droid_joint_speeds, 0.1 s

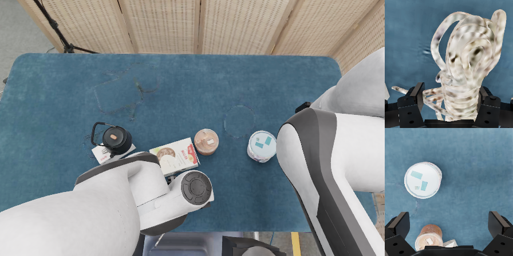R joints -1 -41 0 -154 0 113 45, 329 -255 309, 1 0 -100, -100 2 -1, 85. L joints -9 -3 -42 -169 11 155 -33, 188 47 41, -4 22 -97, -95 -30 -3, 51. Camera 147 -14 850, 35 2 -94, 9 -100 1

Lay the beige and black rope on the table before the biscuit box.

[0.00, 0.00, 0.00, 0.00, 0.00, 0.00, 0.00, 0.00, 0.02, 0.18, 0.08, 0.04, 0.46, 0.07, -0.33, 0.80]
